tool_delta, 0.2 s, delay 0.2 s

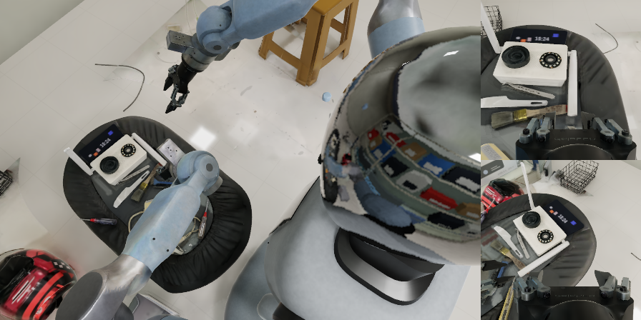R -219 838 598, -55 83 -9, -17 0 99, 80. L -236 964 451, -46 78 42, 65 -3 76, 39. Camera 1030, 0 90 43, 100 0 0

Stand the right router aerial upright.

R495504491500501500501 L499506510501501505498
